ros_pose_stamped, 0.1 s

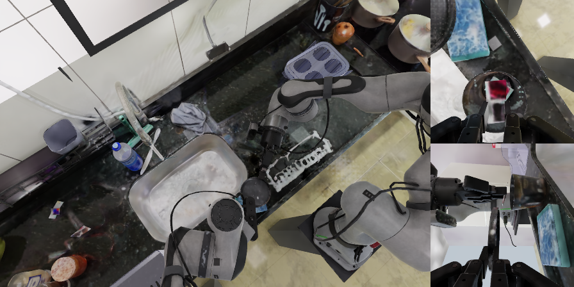R 299 -196 125, -56 82 -3, 2 -3 -100, 10. L 263 8 108, -1 1 -100, -82 58 1, 24. Camera 254 44 1027, 25 -19 -95, -61 -80 0
right_pose: {position: {x: 0.2994, y: -0.1962, z: 0.1245}, orientation: {x: -0.686, y: -0.212, z: 0.206, w: 0.665}}
right_gripper: {position: 0.0096}
left_pose: {position: {x: 0.2629, y: 0.0076, z: 0.1080}, orientation: {x: 0.459, y: -0.888, z: -0.004, w: 0.002}}
left_gripper: {position: 0.0235}

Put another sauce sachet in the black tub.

right_pose: {position: {x: 0.2993, y: -0.1962, z: 0.1246}, orientation: {x: -0.686, y: -0.212, z: 0.206, w: 0.665}}
right_gripper: {position: 0.0001}
left_pose: {position: {x: 0.2657, y: 0.0066, z: 0.1080}, orientation: {x: 0.461, y: -0.888, z: -0.003, w: 0.003}}
left_gripper: {position: 0.0005}
